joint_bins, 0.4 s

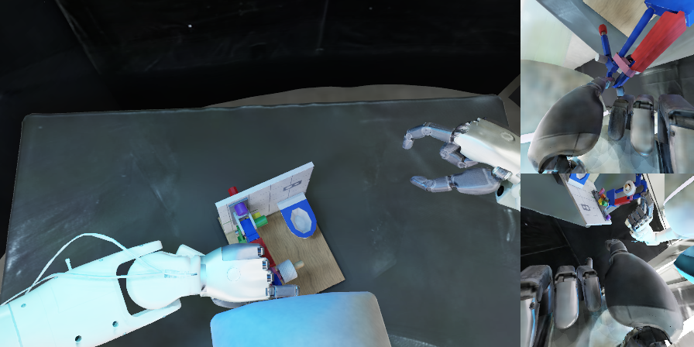R joints 51 -85 40 108 -71 8 21, 424 -214 340, 4 78 -63, -97 -13 -22, 45, tips -47 -68 201, -42 -121 200, -20 -77 98, -1 -80 91, 17 -86 81. L joints 109 -63 -38 128 -121 -22 17, 246 11 222, -4 -53 -85, 28 -82 50, 11, tips -41 88 191, -41 106 191, -20 75 101, 1 78 94, 18 84 83. Camera 176 51 1037, 33 -2 -94, -6 -100 0

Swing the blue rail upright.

128 128 128 128 128 128 128 129 128 128 128 128 128 128 128 128 128 128 128 128 128 128 128 139 116 134 131 157 141 133 0 128 128 128 128 128 128 128 128 128 128 128 128 128 128 128
